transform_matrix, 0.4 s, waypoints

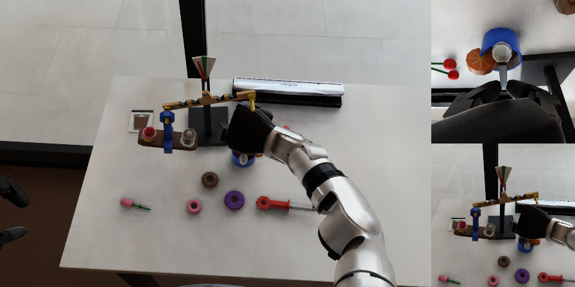R 417 -56 54, 61 -3 -79, 7 100 2, 6, tips -11 73 122, -11 88 121, -48 37 56. L 203 320 125, 15 -55 -82, 99 14 8, 33, tips 23 65 122, 26 106 128, 51 42 48. Camera 0 -6 709, 50 1 -86, 1 -100 -1
right matrix: -0.785 0.074 0.615 0.417 0.068 0.997 -0.033 -0.056 -0.615 0.016 -0.788 0.054; gripper: 0.006; thumb: -0.011 0.073 0.122; index: -0.011 0.088 0.121; middle: -0.048 0.037 0.056
left matrix: -0.066 0.987 0.146 0.203 0.822 0.137 -0.553 0.320 -0.566 0.083 -0.820 0.125; gripper: 0.033; thumb: 0.023 0.065 0.122; index: 0.026 0.106 0.128; middle: 0.051 0.042 0.048

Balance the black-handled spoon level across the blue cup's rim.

right matrix: -0.783 0.073 0.618 0.420 0.066 0.997 -0.035 -0.056 -0.619 0.013 -0.785 0.053; gripper: 0.000
left matrix: -0.066 0.987 0.146 0.203 0.821 0.137 -0.554 0.320 -0.566 0.083 -0.820 0.125; gripper: 0.030; thumb: 0.023 0.064 0.122; index: 0.027 0.107 0.128
